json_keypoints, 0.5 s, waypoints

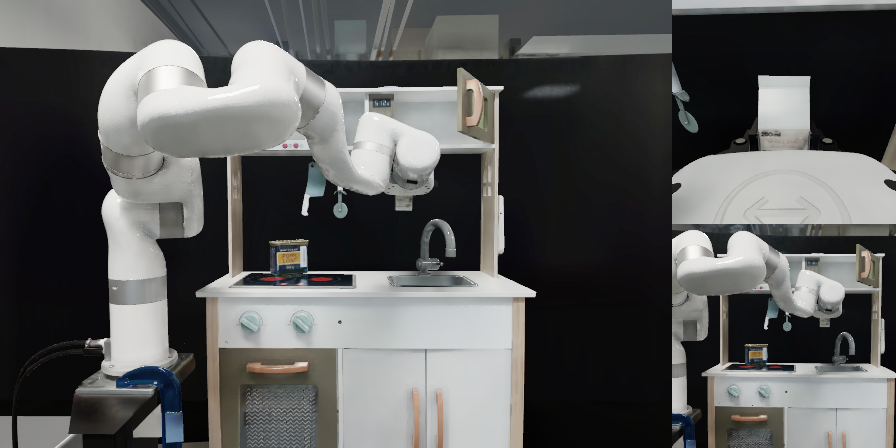R 509 266 485, 4 98 -20, 100 -4 -2, 37. Camera 374 -762 450, -2 100 -4, 100 2 -1
{"arm": {"points": [504.1, 148.5, 508.5, 480.2, 267.2, 485.2, 536.9, 264.8, 484.0]}}

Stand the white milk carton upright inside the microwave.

{"arm": {"points": [523.9, 153.4, 673.0, 551.1, 270.6, 652.6, 591.2, 253.1, 652.8]}}
